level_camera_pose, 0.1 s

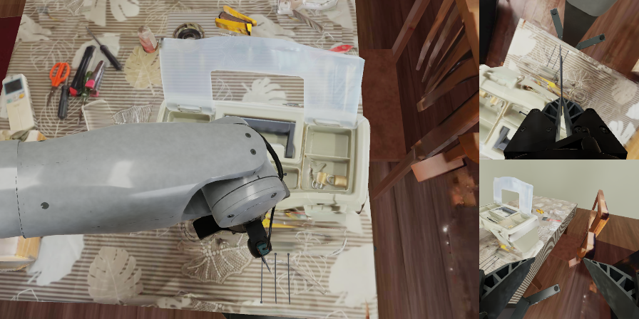R 408 592 86, -29 56 78, 93 -3 37, 78. L -35 650 124, 1 100 -2, -90 0 -43, 2. Camera 859, -6 94 33, 100 6 0
R602648271471556578593497537078 L491662281501600498410500457002

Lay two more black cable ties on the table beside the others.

L491661278499600500404500471000
